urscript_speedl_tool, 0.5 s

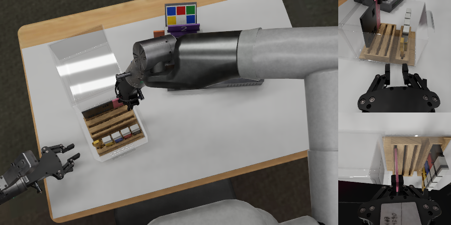R -122 952 282, -36 93 -9, 40 7 -91, 4. L -252 992 145, 77 34 54, 57 0 -82, 22. Camera 1058, 0 97 25, 100 0 0

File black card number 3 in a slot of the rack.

speedl(in_tool([0.004, 0.000, 0.037, -0.01, 0.12, -0.01]), a=5) # right
rq_move(255) # right
speedl(in_tool([0.000, 0.000, 0.000, 0.00, 0.00, 0.00]), a=5) # left
rq_move(173) # left
